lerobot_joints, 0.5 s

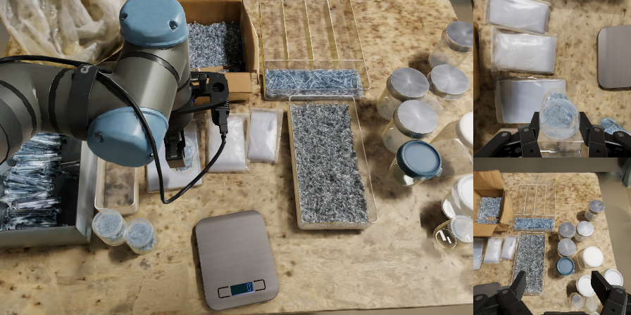R joints -72 -54 -110 -79 83 16, 375 -356 436, 49 1 -87, 0 -100 -1, 88. L joints -102 -94 -117 -59 92 74, 428 79 132, 0 0 -100, -100 -7 0, 55. Camera 82 4 747, 46 -5 -88, -6 -100 2
{"right_j1.pos": -72.1, "right_j2.pos": -54.0, "right_j3.pos": -110.1, "right_j4.pos": -78.7, "right_j5.pos": 83.0, "right_j6.pos": 16.0, "right_grip.pos": 100, "left_j1.pos": -101.7, "left_j2.pos": -93.6, "left_j3.pos": -117.2, "left_j4.pos": -58.7, "left_j5.pos": 91.7, "left_j6.pos": 74.0, "left_grip.pos": 63}

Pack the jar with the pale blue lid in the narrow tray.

{"right_j1.pos": -72.1, "right_j2.pos": -54.0, "right_j3.pos": -110.1, "right_j4.pos": -78.7, "right_j5.pos": 83.0, "right_j6.pos": 16.0, "right_grip.pos": 100, "left_j1.pos": -84.1, "left_j2.pos": -101.9, "left_j3.pos": -107.9, "left_j4.pos": -59.4, "left_j5.pos": 91.5, "left_j6.pos": 91.5, "left_grip.pos": 16}
